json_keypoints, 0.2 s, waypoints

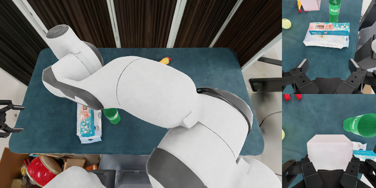R 439 235 224, -7 -2 -100, -96 -28 7, 59. L 275 487 263, 19 -58 -79, -95 -30 0, 85. Camera 124 -15 877, 41 2 -91, 3 -100 -1
{"right": {"points": [448.2, 236.6, 344.1, 477.1, 245.5, 221.5, 401.8, 223.6, 227.4]}, "left": {"points": [252.4, 557.3, 357.7, 225.0, 471.5, 262.6, 324.9, 503.4, 262.9]}}

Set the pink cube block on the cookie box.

{"right": {"points": [401.6, 266.0, 339.5, 411.1, 267.6, 218.3, 373.4, 259.0, 221.4]}, "left": {"points": [252.1, 557.3, 357.7, 224.7, 471.6, 262.6, 324.6, 503.5, 262.8]}}
